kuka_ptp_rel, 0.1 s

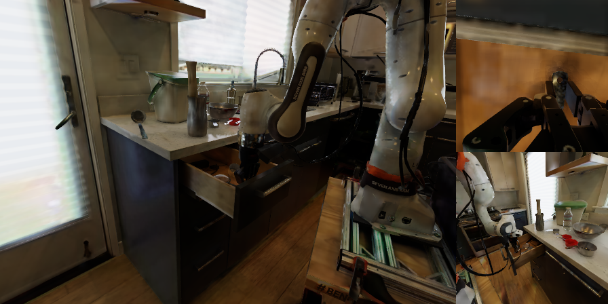R joints -3 13 12 -153 -16 168 32, 402 85 -131, 2 0 -100, 14 99 0, 16. Camera 135 741 267, 44 -83 -35, -87 -49 6

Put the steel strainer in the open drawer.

PTP_REL {A1 -0.02, A2 -0.06, A3 0.06, A4 -0.05, A5 0.10, A6 -0.02, A7 -0.02}
GRIP(0.0)
